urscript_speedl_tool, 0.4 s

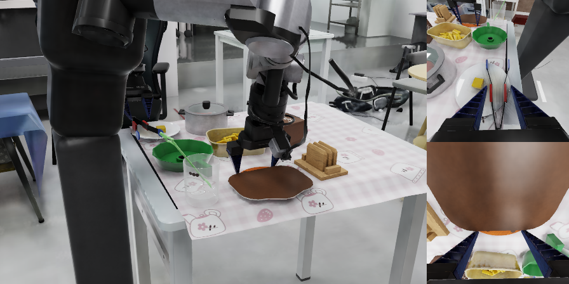R 106 481 1008, -5 99 15, -92 1 -39, 99. L -234 437 1301, 33 56 -76, -89 -8 -45, 56. Camera 495, 0 37 93, 100 1 0

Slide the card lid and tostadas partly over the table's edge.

speedl(in_tool([0.025, 0.000, -0.004, 0.00, 0.00, 0.00]), a=5) # right
rq_move(7) # right
speedl(in_tool([0.000, 0.000, 0.000, 0.00, 0.00, 0.00]), a=5) # left
rq_move(116) # left
